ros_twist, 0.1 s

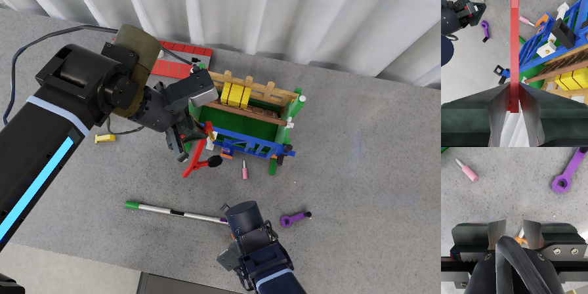R 299 -98 45, 28 1 -96, -52 -84 -16, 26. L 439 40 251, -1 -64 -76, 80 46 -40, 10. Camera 311 -16 768, 21 3 -98, 18 -98 1

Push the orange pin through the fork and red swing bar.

right_twist: {linear: {x: -0.087, y: 0.062, z: 0.005}, angular: {x: 0.29, y: 0.61, z: -0.90}}
right_gripper: {position: 0.026}
left_twist: {linear: {x: 0.000, y: 0.000, z: 0.000}, angular: {x: 0.00, y: 0.00, z: 0.00}}
left_gripper: {position: 0.000}
